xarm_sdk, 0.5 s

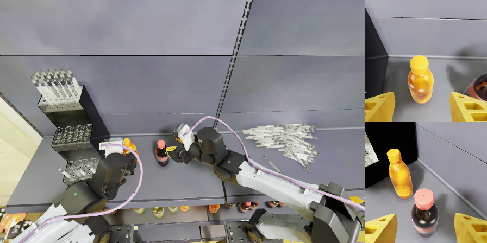R 270 21 219, 53 75 -39, 82 -58 0, 49. L 237 205 214, 89 2 -45, 4 -100 3, 50. Camera -86 13 805, 62 -4 -78, -3 -100 3
right.set_servo_cartesian([270.0, 21.1, 219.1, -179.8, -66.8, 54.5])
right.set_gripper_position(445)
left.set_servo_cartesian([237.0, 204.8, 213.7, 176.2, -62.9, 5.7])
left.set_gripper_position(455)

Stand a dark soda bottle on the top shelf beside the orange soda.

right.set_servo_cartesian([265.8, 15.4, 212.4, -179.7, -65.0, 54.5])
right.set_gripper_position(454)
left.set_servo_cartesian([235.1, 212.5, 212.8, 180.1, -62.4, 4.2])
left.set_gripper_position(454)
